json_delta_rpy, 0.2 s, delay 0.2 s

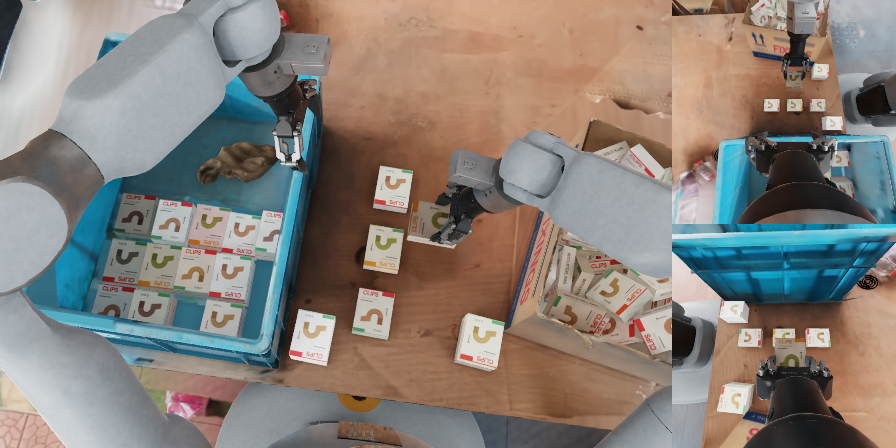R 471 -101 160, 2 33 -94, 100 -8 0, 63. L 518 118 328, -2 -26 -97, -100 7 1, 101. Camera 82 34 1177, 34 4 -94, 11 -99 0

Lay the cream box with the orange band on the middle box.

{"right": {"position": {"x": -1.1, "y": 9.0, "z": -8.2}, "grip": 0.22}, "left": {"grip": 1.00}}
